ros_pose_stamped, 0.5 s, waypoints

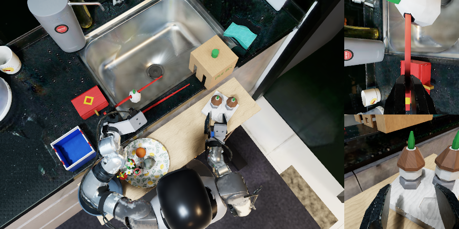R 276 -235 -35, 91 -41 -9, -41 -91 0, 52. L 363 128 150, 83 -19 -53, -56 -16 -81, 6. Camera 4 45 1070, 29 -10 -95, -33 -95 0
right_pose: {position: {x: 0.2759, y: -0.2348, z: -0.0347}, orientation: {x: 0.721, y: -0.154, z: 0.661, w: 0.140}}
right_gripper: {position: 0.0523}
left_pose: {position: {x: 0.3634, y: 0.1282, z: 0.1496}, orientation: {x: -0.636, y: 0.600, z: -0.420, w: 0.245}}
left_gripper: {position: 0.0058}

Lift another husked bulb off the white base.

right_pose: {position: {x: 0.3226, y: -0.2568, z: -0.0513}, orientation: {x: 0.722, y: -0.150, z: 0.662, w: 0.138}}
right_gripper: {position: 0.0529}
left_pose: {position: {x: 0.3427, y: 0.2192, z: 0.1739}, orientation: {x: -0.615, y: 0.594, z: -0.456, w: 0.246}}
left_gripper: {position: 0.0000}
